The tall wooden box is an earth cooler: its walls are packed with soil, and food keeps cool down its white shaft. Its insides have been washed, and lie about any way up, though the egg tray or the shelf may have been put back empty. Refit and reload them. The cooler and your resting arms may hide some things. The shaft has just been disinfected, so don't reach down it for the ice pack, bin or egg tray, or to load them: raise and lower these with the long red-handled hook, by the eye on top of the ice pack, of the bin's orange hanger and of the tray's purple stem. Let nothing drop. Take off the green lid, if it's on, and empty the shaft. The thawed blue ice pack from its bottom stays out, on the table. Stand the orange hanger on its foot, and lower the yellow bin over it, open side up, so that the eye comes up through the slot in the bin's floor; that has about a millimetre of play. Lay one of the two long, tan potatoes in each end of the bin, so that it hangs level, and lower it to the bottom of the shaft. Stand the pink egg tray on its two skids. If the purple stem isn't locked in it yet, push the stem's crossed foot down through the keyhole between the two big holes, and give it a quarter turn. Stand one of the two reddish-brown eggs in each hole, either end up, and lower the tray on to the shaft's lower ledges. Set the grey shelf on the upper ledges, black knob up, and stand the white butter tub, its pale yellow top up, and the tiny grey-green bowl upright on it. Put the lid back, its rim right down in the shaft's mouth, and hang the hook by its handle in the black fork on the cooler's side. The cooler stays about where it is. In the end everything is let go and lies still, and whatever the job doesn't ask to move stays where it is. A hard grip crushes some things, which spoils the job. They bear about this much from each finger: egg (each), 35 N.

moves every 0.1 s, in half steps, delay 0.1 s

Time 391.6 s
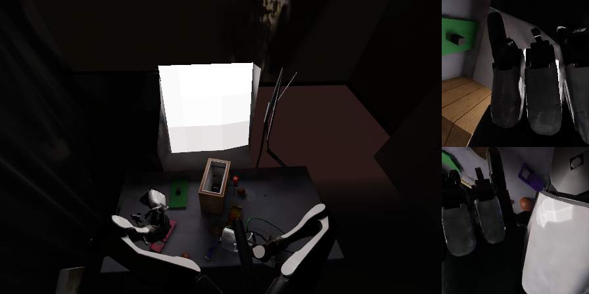C547 R523778345510596528593500464077 L414742369465591522500477597064

R505498488
hold
hold
hold
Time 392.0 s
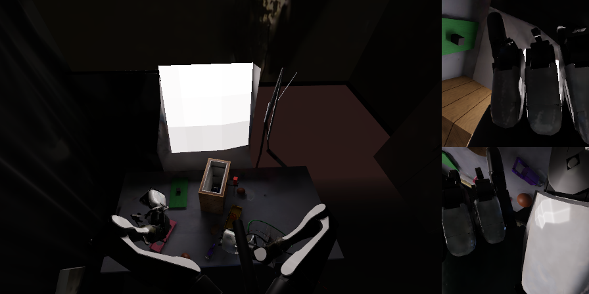C547 R524778343510596526593501463075 L414742369465591522500477597064

hold
R503526503
R502552509
R506560513
R503552506
R499530501
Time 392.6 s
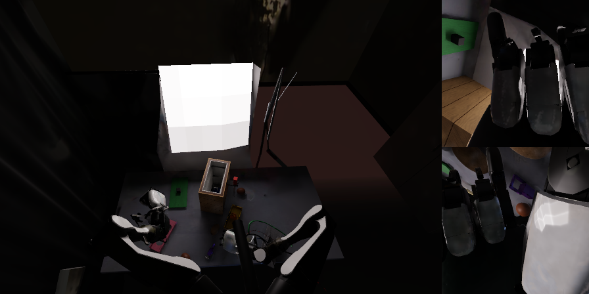C547 R525786345510596526593500462075 L414742369465591522500477597064

R497512500
R497502500500498500460
R497502500500498500460
R499502499500498500460
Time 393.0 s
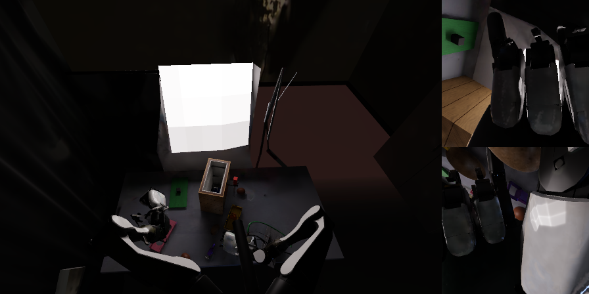C547 R525788345511596526593500463055 L414742369465591522500477597064

R500500500500500500460
R499500499500500500464
R497500500500500500464
R499500499500500500464
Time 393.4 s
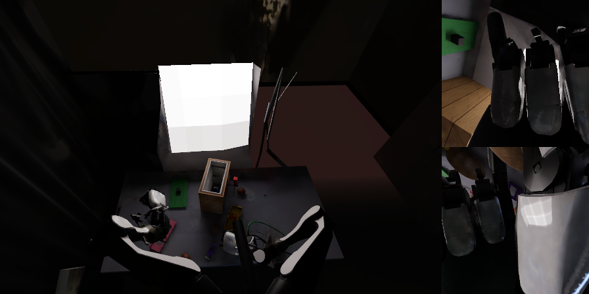C547 R525788345510596526593500463040 L414742369465591522500477597064

R497470503
R495438507
R489418548
R488416591503500503490
R486424622
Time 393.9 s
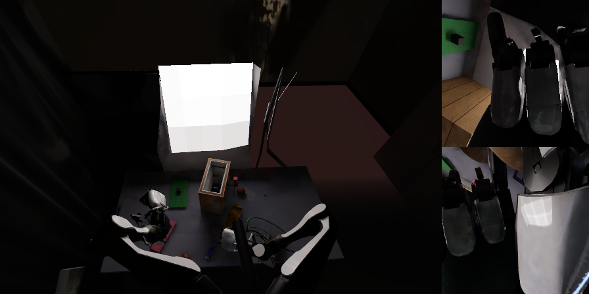C547 R523778348510597524594499465040 L414742369465591522500477597064

R487432632503500503490
R490480587
R492524545496502504490
R499534511
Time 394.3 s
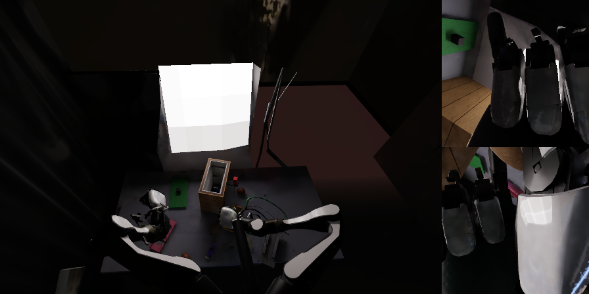C547 R521770369509596526593501464040 L414742369465591522500477597064

R496516498
hold
hold
hold
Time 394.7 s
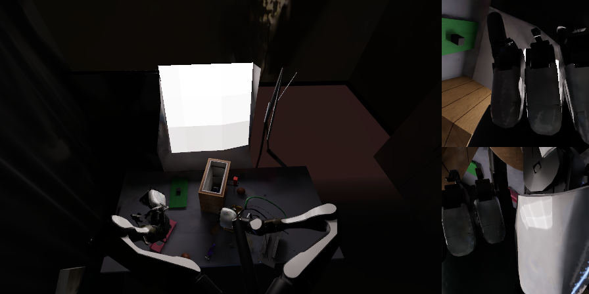C547 R521773369509597524594500466040 L414742369465591522500477597064

hold
R500516503
R500532506
R501538504
R501536504
R501528501
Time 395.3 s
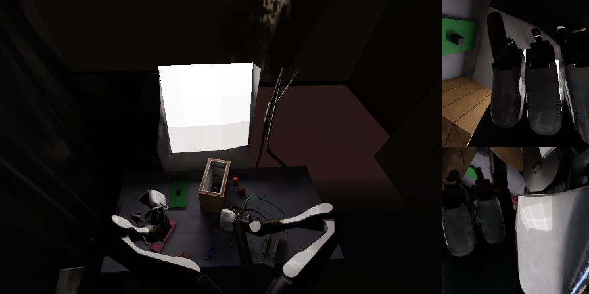C547 R521779369508597524594500465040 L414742369465591522500477597064

R501524501
R501512501
R501504501
R499500501
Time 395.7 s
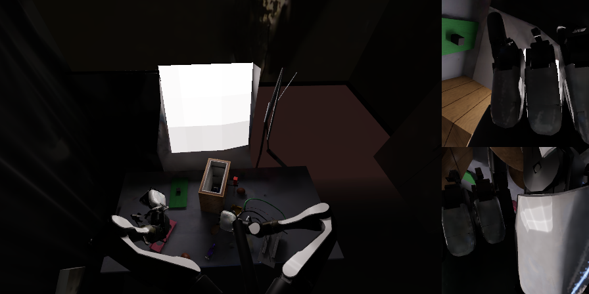C547 R521782369509597524594500466040 L414742369465591522500477597064

hold
R499500501500500500522
R500500500500500500522
R501500501500500500518
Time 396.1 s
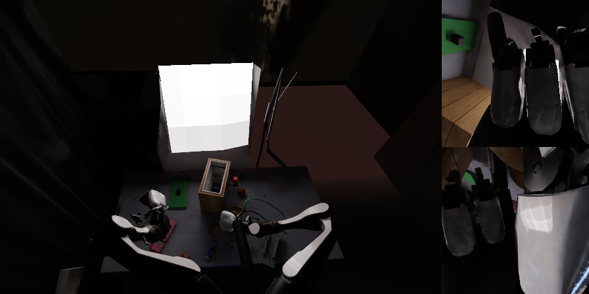C547 R521782369509597524594500466042 L414742369465591522500477597064

R501500501500500500511
R500500500500500500508
R500500500500500500506
R500500500500500500505
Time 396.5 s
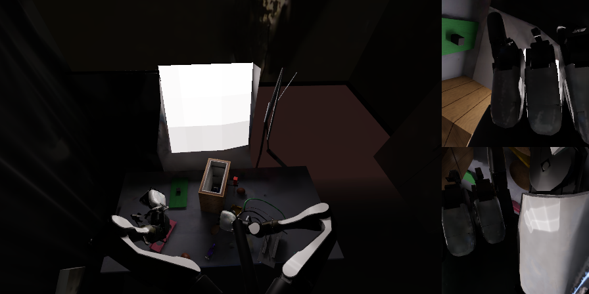C547 R521782369509597525594500466050 L414742369465591522500477597064

R501500499500500500505
R500500500500500500505
R497472497500500500505
R496442496499500501505
R458444465479498516513
R428462441463500528513
